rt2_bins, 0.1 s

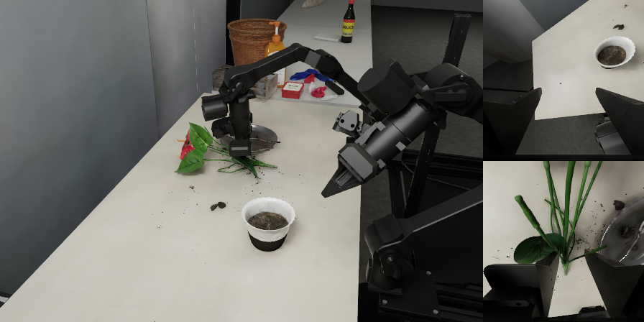R 403 -96 61, -2 -18 -98, 21 -96 17, 36. L 126 346 268, 62 25 -75, -19 -88 -44, 86. Camera 135 946 669, 22 -83 -51, -97 -25 0

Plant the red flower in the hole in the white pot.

0 126 127 133 130 126 129 255 128 128 128 128 128 128 0
